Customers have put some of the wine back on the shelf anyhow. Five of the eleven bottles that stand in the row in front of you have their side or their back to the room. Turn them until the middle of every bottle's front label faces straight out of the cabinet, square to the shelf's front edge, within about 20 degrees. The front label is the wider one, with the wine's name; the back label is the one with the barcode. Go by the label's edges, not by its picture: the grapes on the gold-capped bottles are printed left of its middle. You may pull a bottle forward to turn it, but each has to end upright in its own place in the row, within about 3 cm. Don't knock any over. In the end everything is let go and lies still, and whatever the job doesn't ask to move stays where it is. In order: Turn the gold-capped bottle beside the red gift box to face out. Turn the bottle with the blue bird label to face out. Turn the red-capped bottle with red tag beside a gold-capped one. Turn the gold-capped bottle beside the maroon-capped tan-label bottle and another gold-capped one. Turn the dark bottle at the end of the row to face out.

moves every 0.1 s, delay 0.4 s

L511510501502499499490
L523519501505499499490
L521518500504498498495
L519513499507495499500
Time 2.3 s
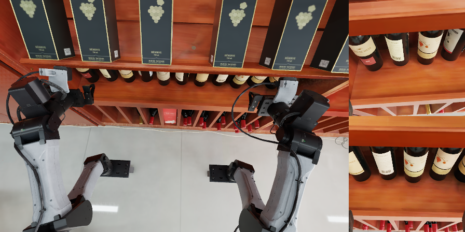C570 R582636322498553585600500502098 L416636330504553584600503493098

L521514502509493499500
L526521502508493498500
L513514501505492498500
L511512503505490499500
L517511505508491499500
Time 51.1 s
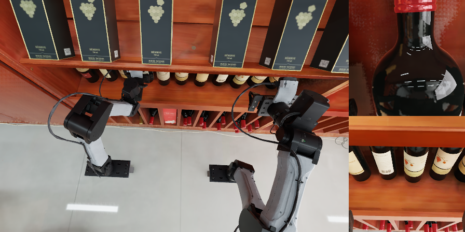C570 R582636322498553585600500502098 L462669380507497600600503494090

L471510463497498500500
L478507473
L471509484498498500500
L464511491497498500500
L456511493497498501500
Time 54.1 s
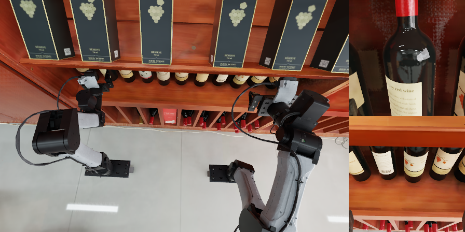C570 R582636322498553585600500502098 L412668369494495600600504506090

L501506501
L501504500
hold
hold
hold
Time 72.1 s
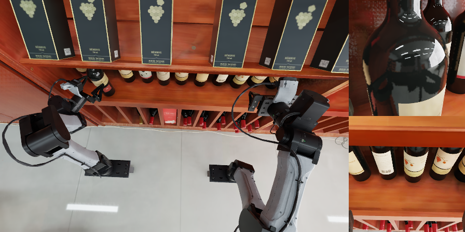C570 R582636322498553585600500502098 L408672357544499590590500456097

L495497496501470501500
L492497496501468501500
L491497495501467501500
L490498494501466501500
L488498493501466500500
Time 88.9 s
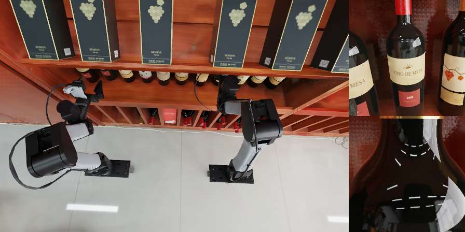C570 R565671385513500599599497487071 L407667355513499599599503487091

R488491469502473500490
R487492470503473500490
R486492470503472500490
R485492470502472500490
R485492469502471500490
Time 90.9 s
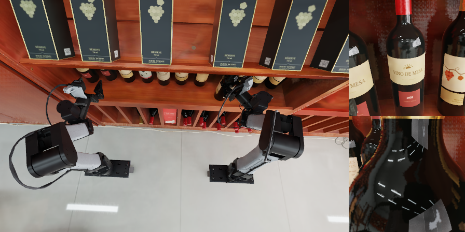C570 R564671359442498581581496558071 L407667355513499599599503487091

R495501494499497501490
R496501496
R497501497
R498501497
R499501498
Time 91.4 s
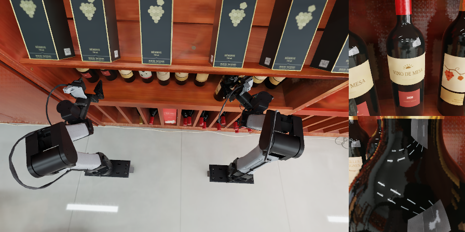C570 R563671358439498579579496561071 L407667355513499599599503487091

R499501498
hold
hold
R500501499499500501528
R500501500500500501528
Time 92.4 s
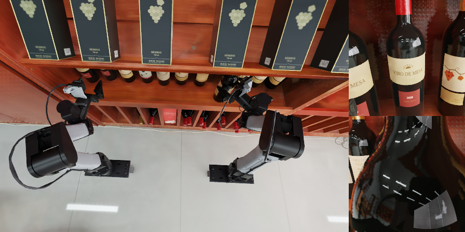C570 R562672356437499578578501563097 L407667355513499599599503487091

R515497494503512498500
R519498484502519499500
R521496479502524499500
R518495484502527499500
R514495491502529499500
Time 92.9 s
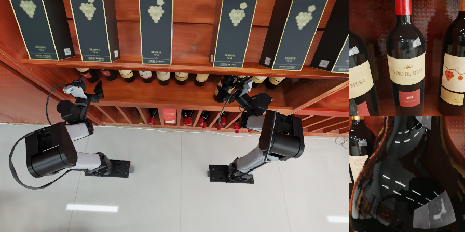C570 R562673355440499580580500560097 L407667355513499599599503487091

R509496496502530500500
R509496498502531500500
R511497500501532500500
R513497500501532500500
R513497499501533500500
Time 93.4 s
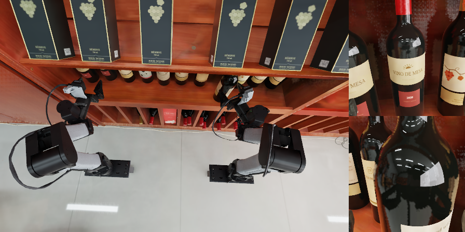C570 R564673348464499593593499536097 L407667355513499599599503487091

R513499497500533500500
R513498496500533500500
R513498497500533500500
R512498499500532500500
R510499501500532500500
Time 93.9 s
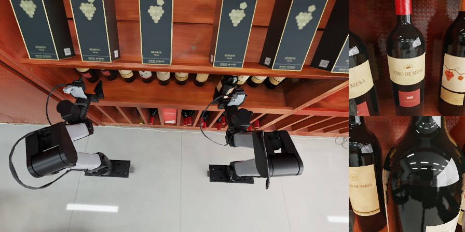C570 R561672349491499600600498509097 L407667355513499599599503487091

R509501500499532500500
R508501500499531500500
R507500499499531500500
R506501498499530500500
R505501500499529500500
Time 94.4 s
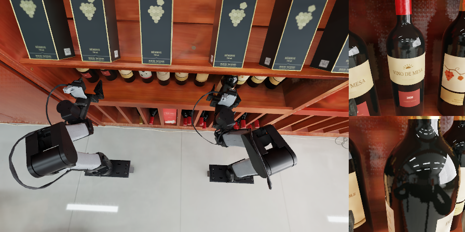C570 R559672349526498597597498474097 L407667355513499599599503487091

R504502502498528500500
R510502507498524499500
R514500510499519500500
R516501511499515500500
R516501511499512500500
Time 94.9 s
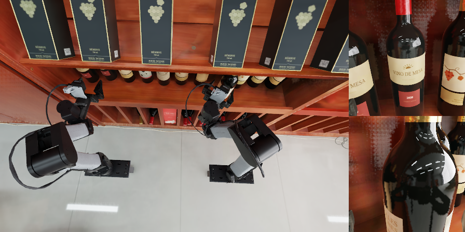C570 R558671352556498583583498444097 L407667355513499599599503487091

R513501510500509500500
R511502508500507500500
R509502508500506500500
R509502508500505500500
R509501508500505500500
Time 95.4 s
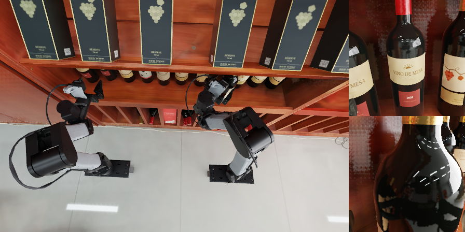C570 R562671357569498572572498431097 L407667355513499599599503487091

R508502508499505500500
R506502506499504499500
R504502504
R503502503
R503501502
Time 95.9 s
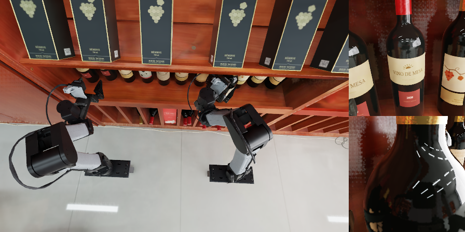C570 R565671359572498569569498428097 L407667355513499599599503487091

R503501502
R503501502
R502501501
hold
hold
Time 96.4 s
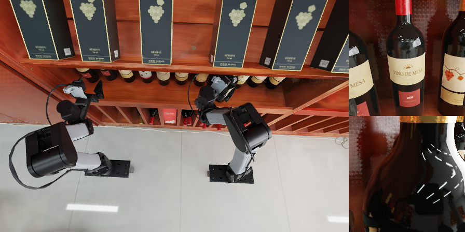C570 R566671360573498568568497427097 L407667355513499599599503487091

hold
R500500500500500501460
R500500500500500501460
R498499501500499501473
R496499502501497500480
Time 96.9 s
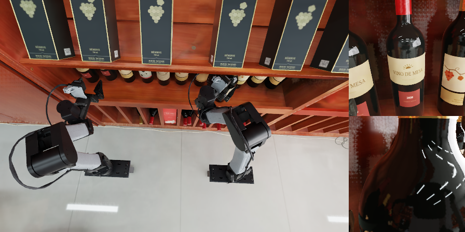C570 R566671360574498567567497426097 L407667355513499599599503487091

R496499502501497500480
R496500502500497500480
R497495502
R498489502
R496489503501492500490
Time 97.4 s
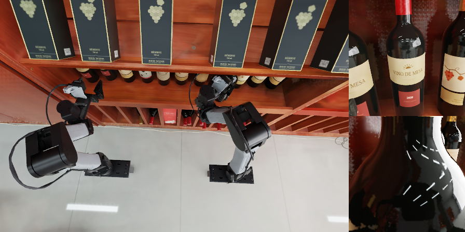C570 R567672360576498565565497424071 L407667355513499599599503487091

R495489504501487500490
R494490504501480500490
R493490503502476500490
R492490502502474500490
R491490502502473499490
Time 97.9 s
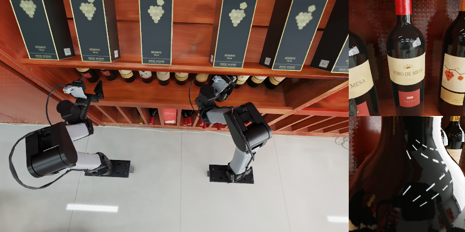C570 R567671360574499567567496426071 L407667355513499599599503487091

R489490502502471499490
R488490502503470499490
R486490502503470499490
R485491501503469499490
R484491500503469500490
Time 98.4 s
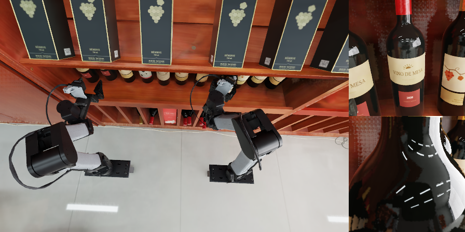C570 R566672360550500587587496450071 L407667355513499599599503487091

R483491499503468500490
R482491498503468500490
R481491497503468500490
R481492496502468500490
R480492494502467500490
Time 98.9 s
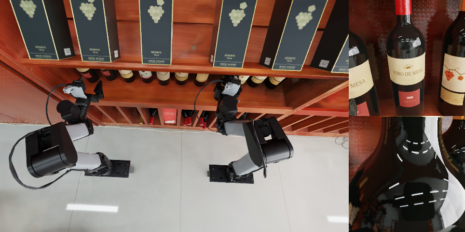C570 R566672361522500597597496478071 L407667355513499599599503487091

R480492493502467500490
R480492492503467501490
R480492492502467501490
R481492493502467501490
R481491495502468500490
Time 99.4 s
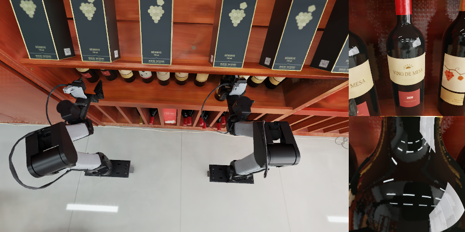C570 R566672361486501599599497514071 L407667355513499599599503487091

R482491495502468500490
R485494496503475500490
R487496496503481501490
R491499498502486501490
R493500499502490501490
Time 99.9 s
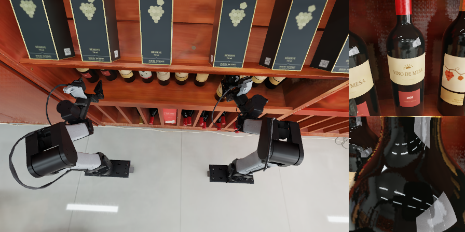C570 R565671359454501589589498546071 L407667355513499599599503487091

R496500500501494501490
R497500500500497501490
R498500500
hold
hold
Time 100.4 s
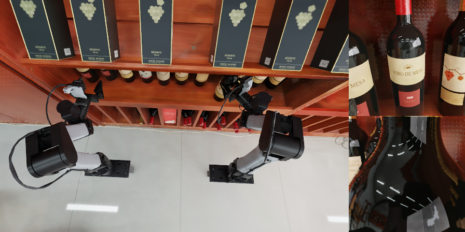C570 R563672358440499580580497560071 L407667355513499599599503487091

hold
hold
R499500501500499501528
R499500501500500501528
R500500501500500500520
R502500502
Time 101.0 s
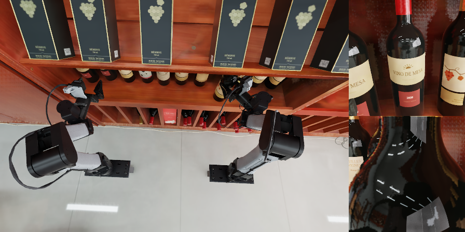C570 R562672358439499579579497561071 L407667355513499599599503487091

R502500502
R502500502
R508500497501507499500
R515500491501512500500
R520501480500519500500
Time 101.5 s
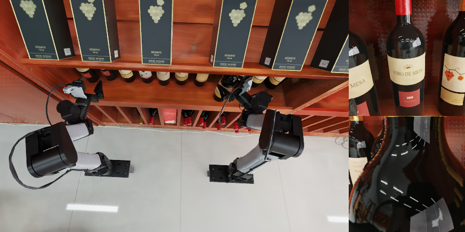C570 R562671358437498578578498563098 L407667355513499599599503487091

R523499472500524500500
R519494477502528499500
R515495485502529500500
R511498492502530500500
R511499494501531500500
R512499495500532500500
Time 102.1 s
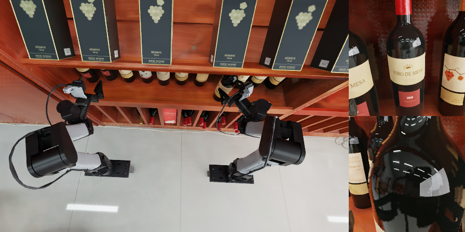C570 R565672351453499588588499547098 L407667355513499599599503487091

R514497495501533500500
R515499495500534500500
R516502494499534501500
R516501493499534500500
R517501493499534500500
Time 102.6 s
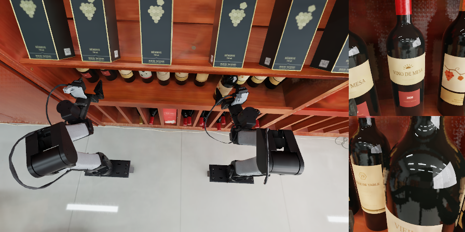C570 R561672350480498598598498520098 L407667355513499599599503487091

R516500495499534500500
R514501497499534500500
R513502497499533500500
R513502496499532500500
R512502495498532500500
